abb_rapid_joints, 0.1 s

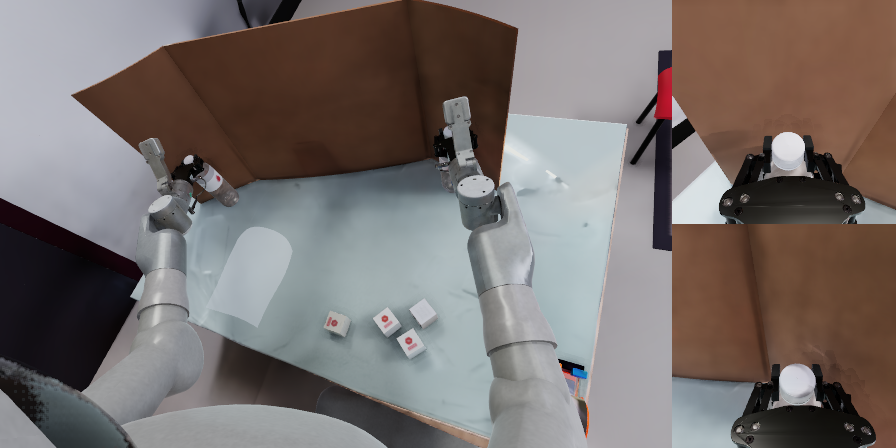R joints 37 8 -25 -51 20 14 0, 720 -146 212, 91 22 -34, 23 -97 -1, 32. L joints -37 17 -19 -42 -1 13 -1, 679 546 213, 85 39 -34, 42 -91 1, 31. Camera 140 -198 919, 42 34 -84, 16 -94 -30
T_ROB_R: MoveAbsJ [36.8,8.5,-24.6,-51.3,20.3,14.4,0.4], vmax, fine, tool0;
T_ROB_R: g_MoveTo 31.8;
T_ROB_L: MoveAbsJ [-37.4,16.7,-18.7,-41.9,-0.6,12.7,-1.1], vmax, fine, tool0;
T_ROB_L: g_MoveTo 30.8;

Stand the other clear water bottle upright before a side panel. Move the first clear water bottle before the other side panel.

T_ROB_R: g_MoveTo 26.7;
T_ROB_L: g_MoveTo 25.1;
